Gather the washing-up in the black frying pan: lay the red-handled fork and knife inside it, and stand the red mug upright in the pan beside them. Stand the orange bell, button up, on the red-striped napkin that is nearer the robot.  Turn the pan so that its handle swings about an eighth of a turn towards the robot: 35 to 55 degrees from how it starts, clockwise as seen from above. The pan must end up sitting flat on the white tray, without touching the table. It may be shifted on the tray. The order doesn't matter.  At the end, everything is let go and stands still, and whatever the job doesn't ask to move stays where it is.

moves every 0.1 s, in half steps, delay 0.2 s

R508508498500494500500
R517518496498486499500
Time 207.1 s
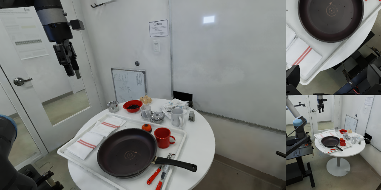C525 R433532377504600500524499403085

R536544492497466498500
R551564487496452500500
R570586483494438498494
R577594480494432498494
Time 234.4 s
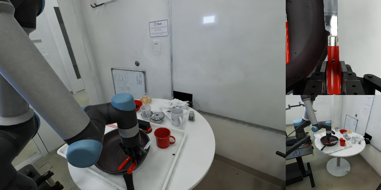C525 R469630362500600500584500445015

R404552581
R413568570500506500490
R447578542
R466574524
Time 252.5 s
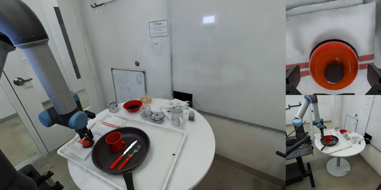C525 R398639410500600499581500442085

R500380500
R500390500
R501408503
R501440503
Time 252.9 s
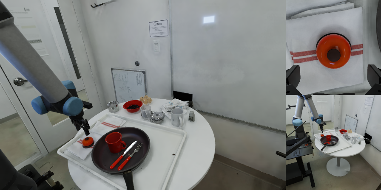C525 R398622410499600499581500442085

R501458503
R499480502
R501488503
R501494503
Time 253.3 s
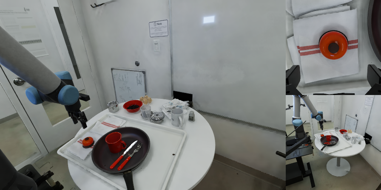C525 R398614410499600499581500442085

R501496503
R501496503
R501496503
hold
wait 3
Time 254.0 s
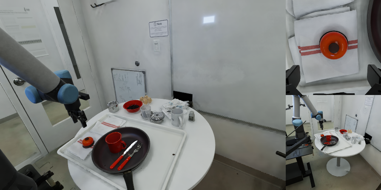C525 R398613410500600500581500442085

hold
hold
hold
hold
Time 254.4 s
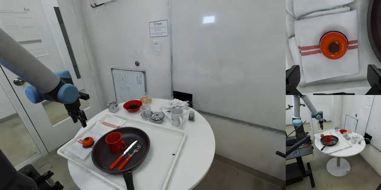C525 R398613410500600500581500442085

hold
hold
hold
hold
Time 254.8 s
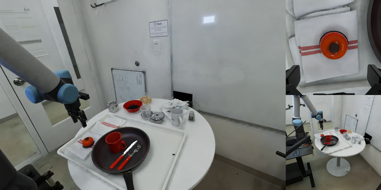C525 R398613410500600500581500442085

hold
hold
hold
hold
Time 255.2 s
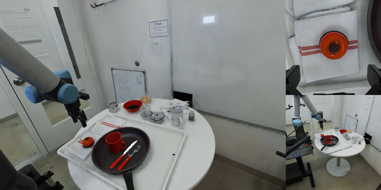C525 R398613410500600500581500442085

done
